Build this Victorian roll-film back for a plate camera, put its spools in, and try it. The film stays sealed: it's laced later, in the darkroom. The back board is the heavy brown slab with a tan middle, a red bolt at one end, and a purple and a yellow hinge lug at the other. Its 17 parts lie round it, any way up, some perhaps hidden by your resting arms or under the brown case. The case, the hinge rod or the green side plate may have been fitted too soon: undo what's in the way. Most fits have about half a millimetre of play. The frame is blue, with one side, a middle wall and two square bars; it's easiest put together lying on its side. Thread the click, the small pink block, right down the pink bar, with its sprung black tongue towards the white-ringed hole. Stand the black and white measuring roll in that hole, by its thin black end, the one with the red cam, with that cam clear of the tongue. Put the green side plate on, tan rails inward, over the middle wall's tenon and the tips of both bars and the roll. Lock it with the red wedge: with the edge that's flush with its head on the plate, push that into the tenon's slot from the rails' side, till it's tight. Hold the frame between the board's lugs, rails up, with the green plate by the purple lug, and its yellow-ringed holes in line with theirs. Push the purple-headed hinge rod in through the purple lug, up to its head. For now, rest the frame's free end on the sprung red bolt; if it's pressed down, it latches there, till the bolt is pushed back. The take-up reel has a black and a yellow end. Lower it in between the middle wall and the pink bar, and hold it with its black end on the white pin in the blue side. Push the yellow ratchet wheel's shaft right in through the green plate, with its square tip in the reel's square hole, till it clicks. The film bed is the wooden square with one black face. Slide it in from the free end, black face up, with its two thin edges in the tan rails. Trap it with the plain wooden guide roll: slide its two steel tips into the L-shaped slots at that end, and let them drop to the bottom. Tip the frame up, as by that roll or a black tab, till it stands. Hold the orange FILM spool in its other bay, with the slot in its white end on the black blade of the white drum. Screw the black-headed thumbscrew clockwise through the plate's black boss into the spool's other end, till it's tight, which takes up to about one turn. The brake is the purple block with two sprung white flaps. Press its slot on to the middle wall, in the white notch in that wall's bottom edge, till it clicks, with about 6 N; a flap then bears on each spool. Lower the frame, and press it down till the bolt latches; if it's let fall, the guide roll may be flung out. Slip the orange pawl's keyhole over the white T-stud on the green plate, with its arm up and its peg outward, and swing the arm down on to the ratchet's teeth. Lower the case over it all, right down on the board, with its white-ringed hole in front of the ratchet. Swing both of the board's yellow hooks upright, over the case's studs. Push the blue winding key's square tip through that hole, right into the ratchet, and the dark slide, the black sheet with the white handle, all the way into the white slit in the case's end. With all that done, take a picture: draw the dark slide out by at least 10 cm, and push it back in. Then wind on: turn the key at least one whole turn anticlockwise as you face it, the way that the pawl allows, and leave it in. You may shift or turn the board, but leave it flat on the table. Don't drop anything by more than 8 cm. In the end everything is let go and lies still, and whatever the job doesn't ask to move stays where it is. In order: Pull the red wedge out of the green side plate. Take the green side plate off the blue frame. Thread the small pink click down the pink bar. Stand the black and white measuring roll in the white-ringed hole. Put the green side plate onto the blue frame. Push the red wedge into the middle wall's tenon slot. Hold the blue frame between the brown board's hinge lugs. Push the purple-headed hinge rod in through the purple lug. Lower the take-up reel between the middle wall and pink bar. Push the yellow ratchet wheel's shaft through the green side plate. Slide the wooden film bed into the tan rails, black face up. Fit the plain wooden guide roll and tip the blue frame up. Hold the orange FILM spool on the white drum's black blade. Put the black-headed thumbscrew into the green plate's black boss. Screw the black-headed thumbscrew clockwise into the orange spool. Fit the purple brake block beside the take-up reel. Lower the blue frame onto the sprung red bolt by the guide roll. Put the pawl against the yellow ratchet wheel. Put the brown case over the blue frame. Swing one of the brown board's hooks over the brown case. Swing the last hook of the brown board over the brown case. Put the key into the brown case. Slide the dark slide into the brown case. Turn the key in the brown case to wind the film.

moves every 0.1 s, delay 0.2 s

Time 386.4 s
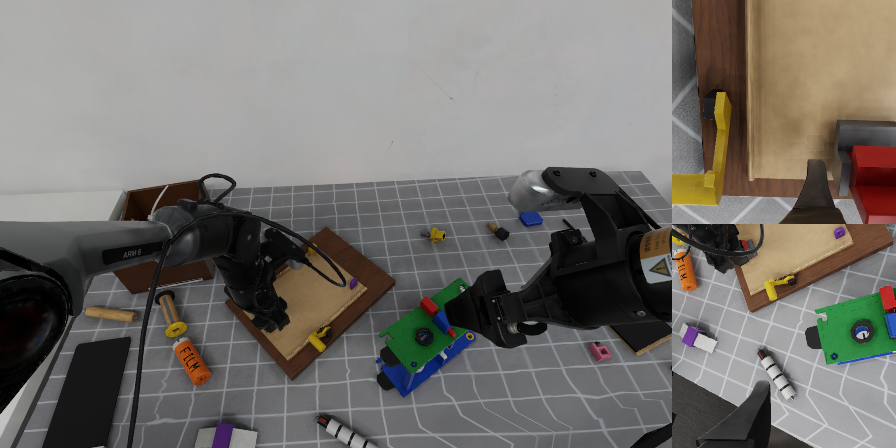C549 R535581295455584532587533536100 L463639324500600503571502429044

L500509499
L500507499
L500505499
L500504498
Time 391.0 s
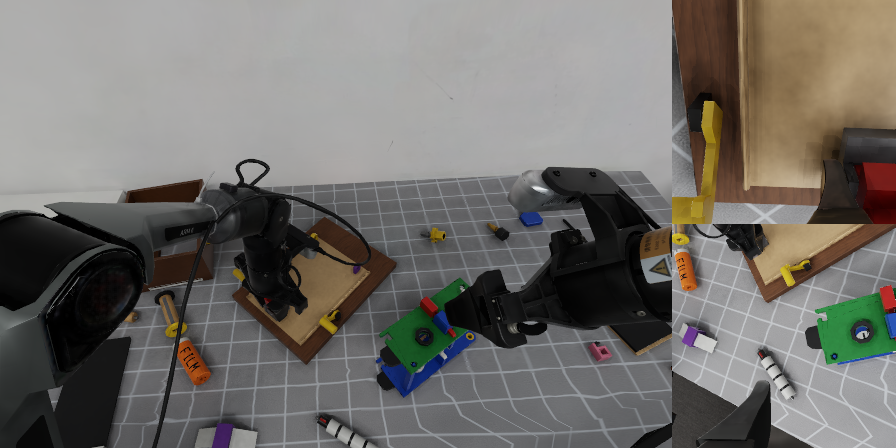C549 R535581295455584532587533536100 L466642329492599492577501437030

L510479527511490494490
L510479527511490494490
L508484521509492495490
L506487517507494496490
L505489514506495497490
L504491512505496498490
L504492510504497498490
L503494508503497499490
L502496505502498499490
L502497503501499500490
L501498502
L501498502
L501498502
L501498502
L501498502
L500498502
L500498502
L500498502
L501498502
L501499502
L501499502
L501499502
L501499501
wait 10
L500499501500500500520
L500499501500500500520
L500499501500501500516
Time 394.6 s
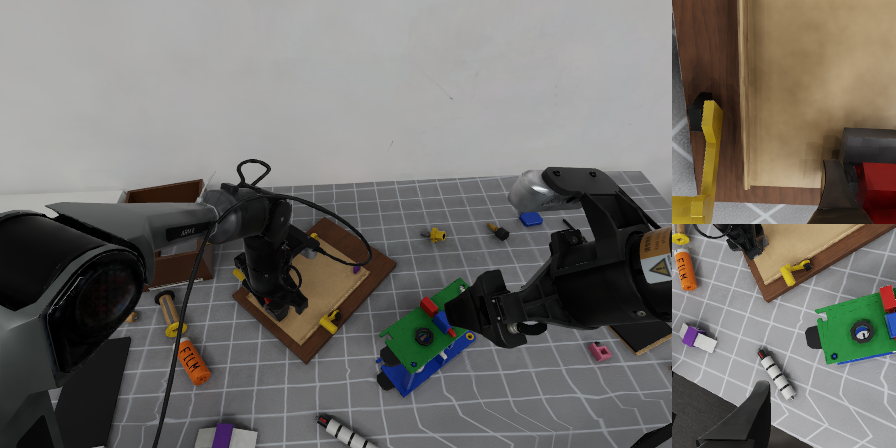C549 R535581295455584532587533536100 L466642329492599492578502437032

L498501497498506501500
L497502495497507501500
L498502495497506501500
L498502496497504501500
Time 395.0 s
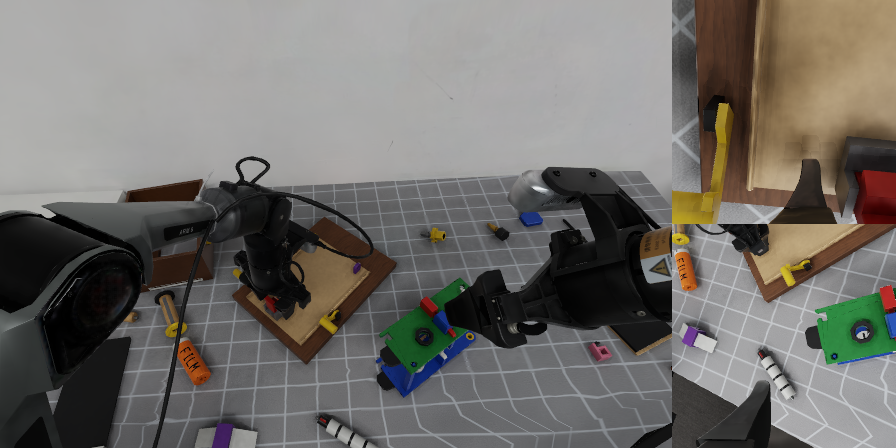C549 R535581295455584532587533536100 L467642330493600495580503441049

L498502496498502501500
L498502497
L499502498
L499502498
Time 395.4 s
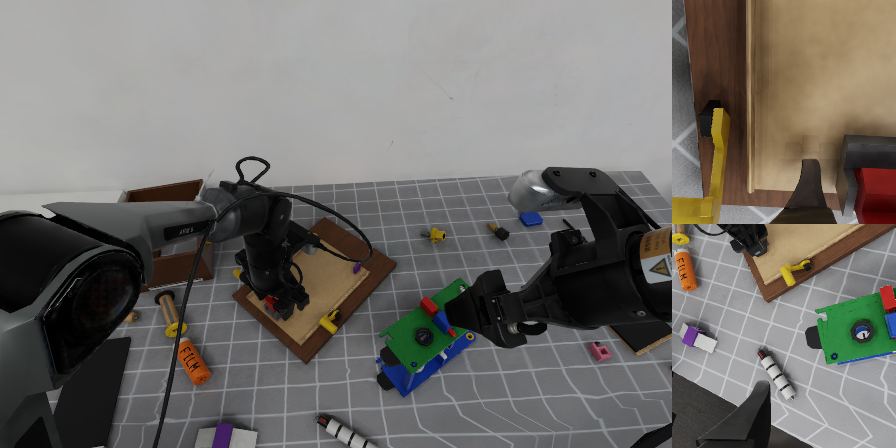C549 R535581295455584532587533536100 L467642330493600495578502437049

L499502498
L500502499
hold
hold
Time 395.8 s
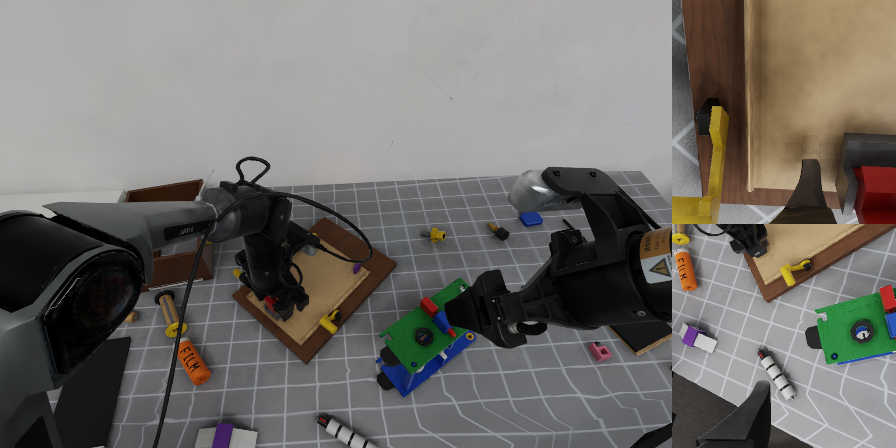C549 R535581295455584532587533536100 L467642330493600494578502437049

hold
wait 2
R497509508500497497460 L500490500
R494518515500495493460 L501479500499501500500
R493527521501493489460 L496468498502499499500
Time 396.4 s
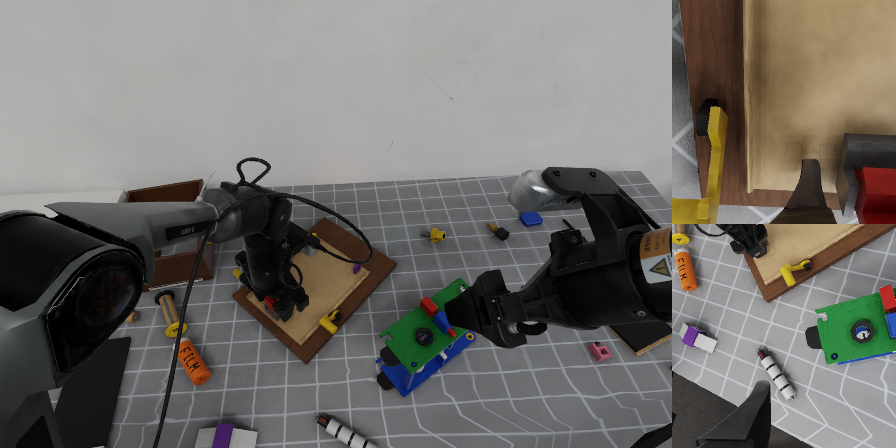C549 R535581295455584532587533536100 L467642330492600494578502437049

R494532526502492487466 L492460496506497498500
R496527523502493489479 L491465496507496498500
R497526523503492489493 L486467491509494498500
R497526523503492488500 L481467487510492497500
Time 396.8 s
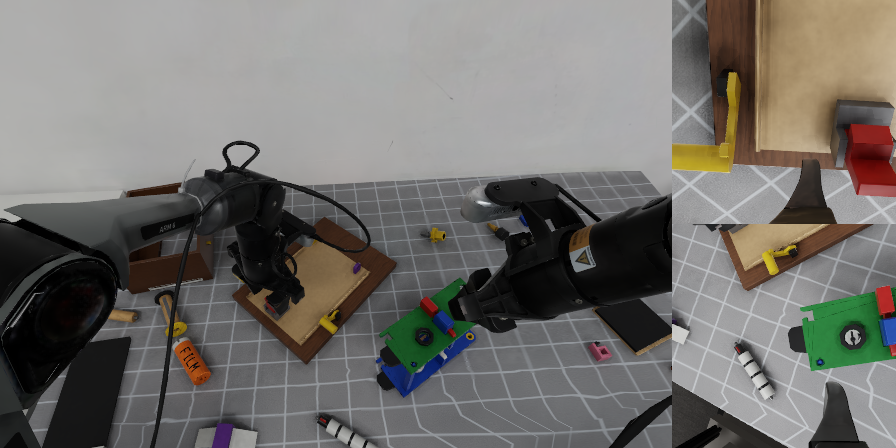C549 R533590300463590525588524541035 L466633329493600495578503438049

R497526523503492488500 L480467487512491496500
R498527524502492488500 L480467488514491496500
R497528524502491488500 L479467488515491496500
R497525521502492489500 L481470490514491496500
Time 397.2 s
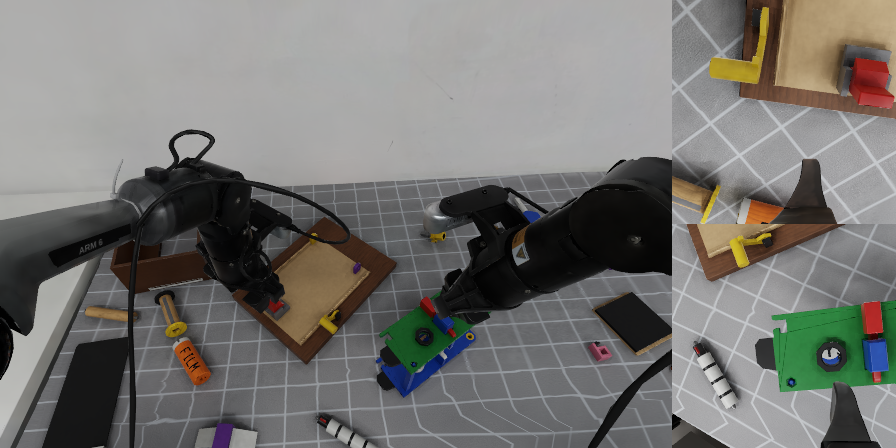C549 R532599307474594522587513547032 L460622324496600504583506445049

R498520518503493491500 L480470489514491496500
R498516515503493492500 L479469488515491495500
R498511512503494494500 L481472489514492496500
R499505509502496496500 L481472489515491496500
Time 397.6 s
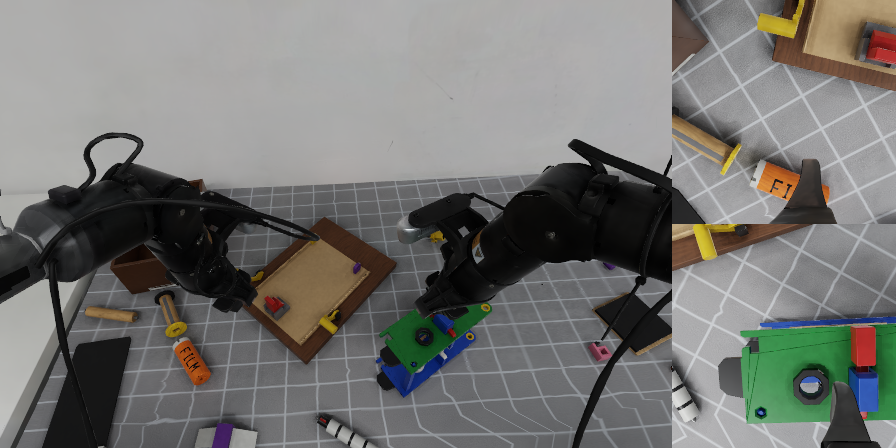C549 R532608313484597520585504552032 L453612319498598517588510454049

R499501506502497498500 L479470488516490495500
R500499504502498499500 L481473490514491496500
R501499502502498499500 L480472489514491496500
R501499502502498499500 L479471488515491495500
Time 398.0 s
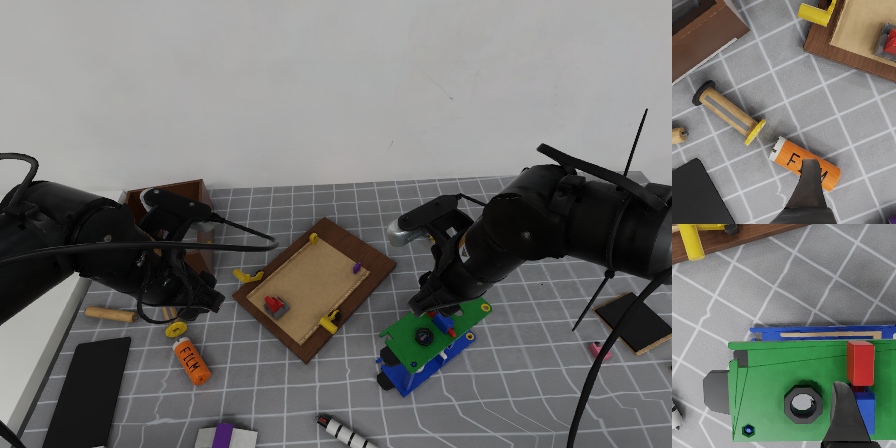C549 R531610315486597520584500554032 L446603314500595532593512464049

R501499502502498499500 L481474488513492496500
L483477489512492496500
L485480490511493497500
L485483490510494497500
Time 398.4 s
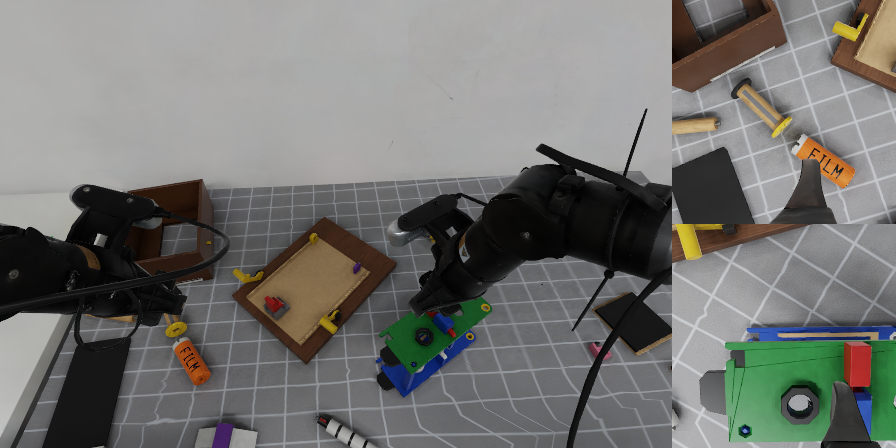C549 R531610315487597521583499555032 L439594310500589545596513475049

L488485492508495497500
L492489494506497498500
L495491496506497498500
L495493496505497498500
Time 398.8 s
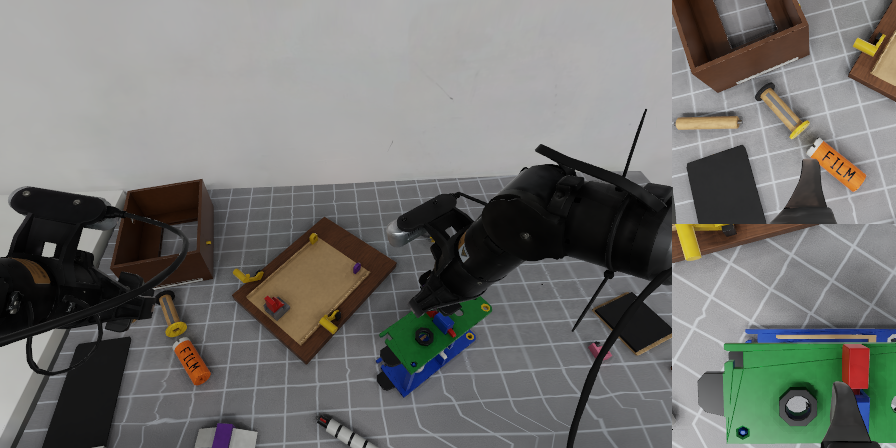C549 R531610316487597521583499556032 L434589307498584554598513483049

L495493497505497497500
L495492498506498498500
L496492498506498498500
L496491499506498498500
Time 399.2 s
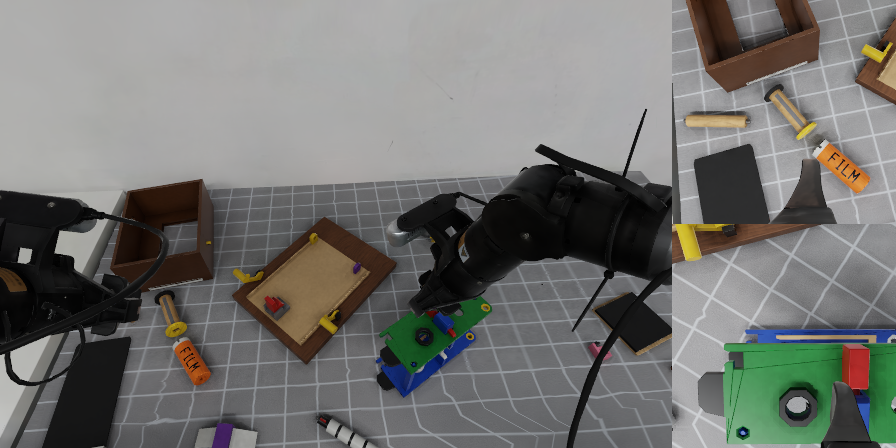C549 R531610316487597521583499556032 L431587305497582557598512487049

L498493500506498498500
L499494501505499499500
L501495502504500499500
L501496503503500499500
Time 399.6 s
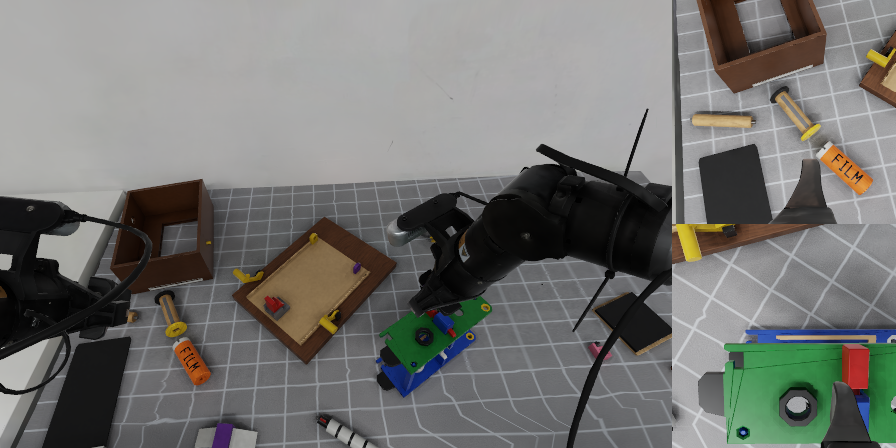C549 R531610316487597522583499556032 L430586304497581559599511490049

L501496503503500499500
L501496503503500499500
L501496503503500499500
L501497502
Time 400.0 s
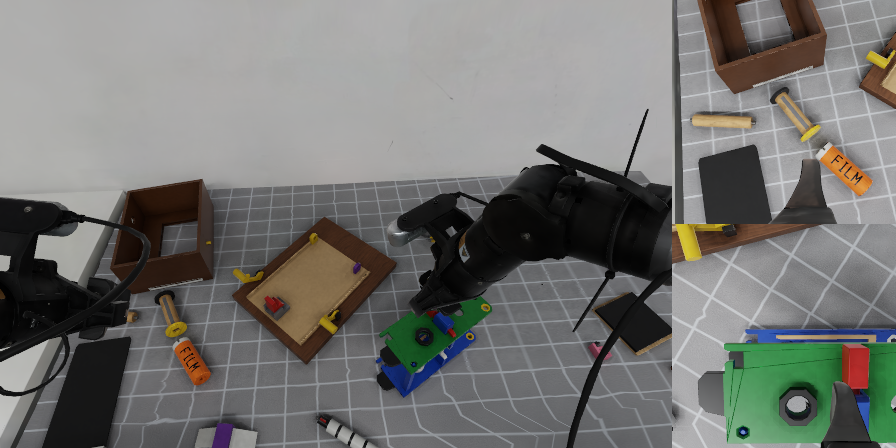C549 R531610316487597522583499556032 L430585304497580560599511490049

hold
hold
hold
hold
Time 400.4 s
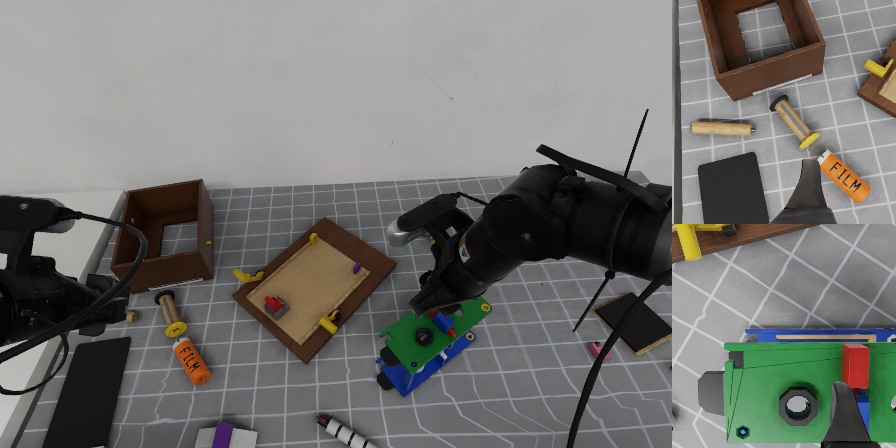C549 R531610316487597522583499556032 L430584305498579562599511490049

R499503501
R498506502
R498507502
R499509502500499500500
R499511502
R499510502
R499511502
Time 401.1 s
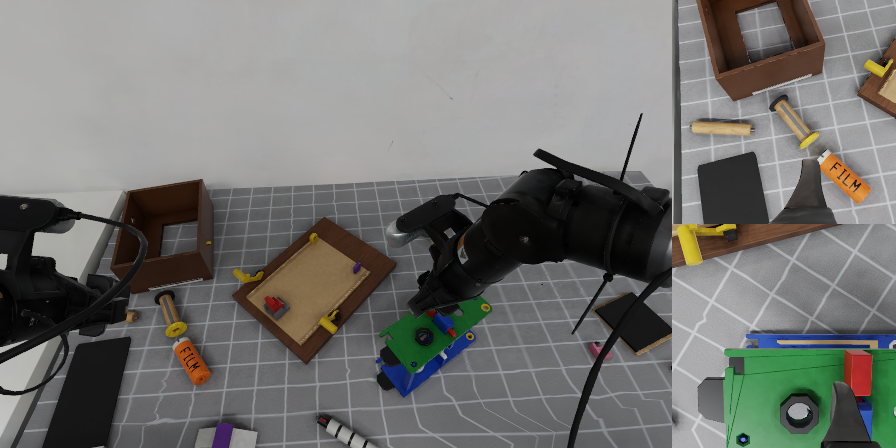C549 R531611316486596523583499556032 L430584305498579562599511490049

R499511503
R499510502
R499511502
R500512502
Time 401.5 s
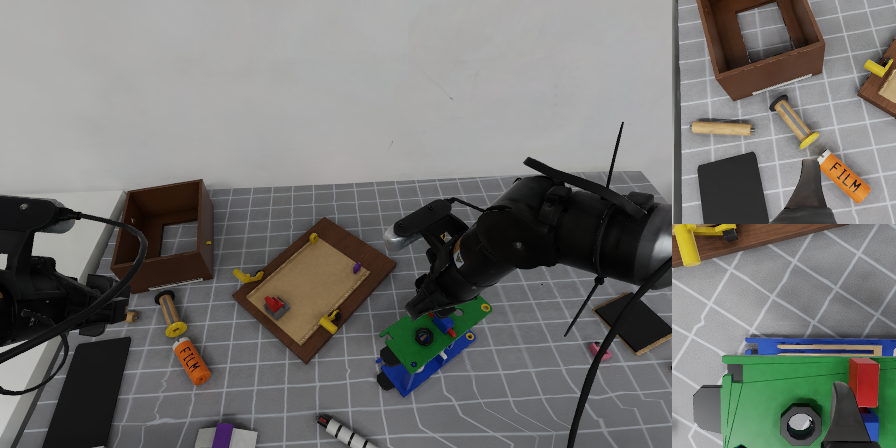C549 R530613317486596523582499557032 L430584305498579562599511490049

R500511502
R500511502
R499511503
R500510502
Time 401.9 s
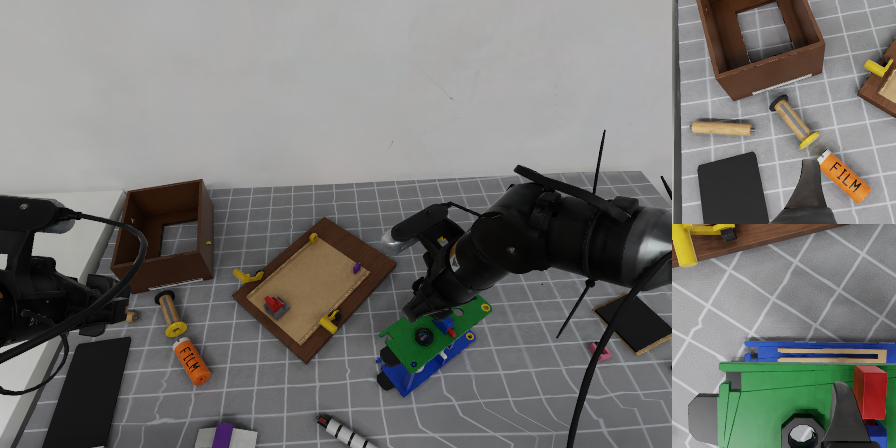C549 R530615317486596523582499557032 L430584305498579562599511490049

R500510502
R500509502
R500508501
R501506501
